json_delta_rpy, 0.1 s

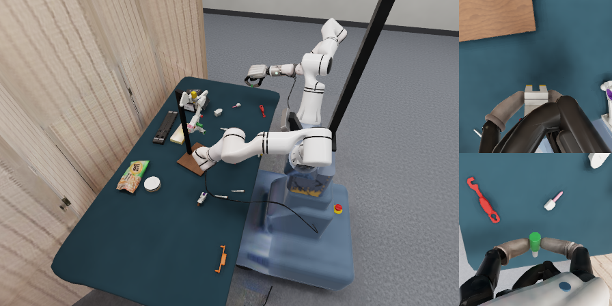R 306 -464 175, 22 -10 -97, 97 -1 23, 12, tips 14 97 113, 5 113 148, -8 77 94, -25 82 78, -43 76 77. L 332 -15 78, -2 1 -100, -47 -88 0, 23, tips 18 95 116, 44 116 141, 34 76 79, 51 74 70, 61 81 51. Camera 133 785 1053, 15 -63 -76, -97 -24 0

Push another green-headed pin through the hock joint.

{"right": {"position": {"x": -5.9, "y": 11.8, "z": 19.1}, "rotation": {"roll": 2.8, "pitch": -2.2, "yaw": 1.6}, "grip": 0.00}, "left": {"grip": 0.00}}
